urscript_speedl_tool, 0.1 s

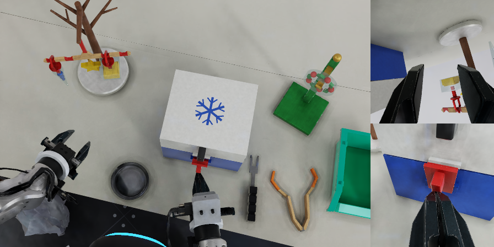R 28 866 165, -12 23 97, 99 0 12, 0. L -214 834 238, 28 65 71, -80 -24 54, 35. Camera 946, 0 95 31, 100 0 0

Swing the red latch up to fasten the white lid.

speedl(in_tool([0.036, 0.014, 0.029, 0.00, 0.00, 0.00]), a=5) # right
rq_move(254) # right
speedl(in_tool([0.000, 0.000, 0.000, 0.00, 0.00, 0.00]), a=5) # left
rq_move(146) # left
